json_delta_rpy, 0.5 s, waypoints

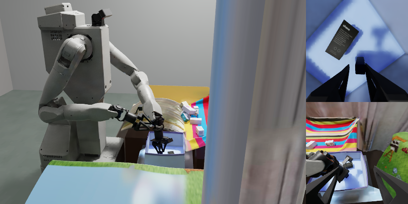R 443 -256 163, 92 -2 -38, -2 -100 0, 89. L 513 -168 -61, 14 -16 -98, -64 -77 3, 41. Camera 622 -1756 866, -10 93 -34, 99 10 0

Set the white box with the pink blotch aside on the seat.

{"right": {"position": {"x": 0.1, "y": 0.0, "z": 0.1}}, "left": {"position": {"x": 27.3, "y": 60.3, "z": 91.1}, "rotation": {"roll": -2.9, "pitch": -0.1, "yaw": -1.1}, "grip": 0.61}}
